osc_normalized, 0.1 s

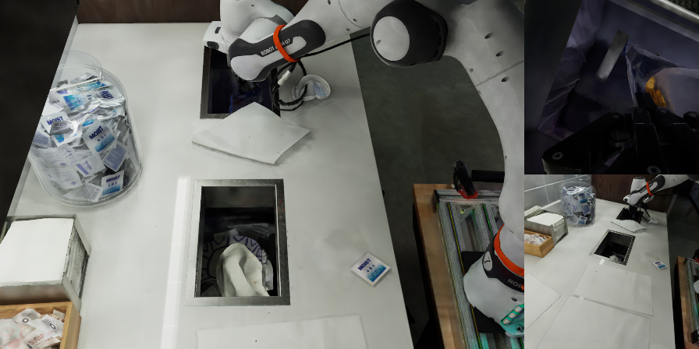R 532 -573 -69, 2 -21 -98, -47 86 -19, 4. Camera 442 521 901, 2 -64 -77, -100 -4 0

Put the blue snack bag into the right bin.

[0.000, 0.000, 0.000, 0.000, 0.000, 0.000, 1.00]
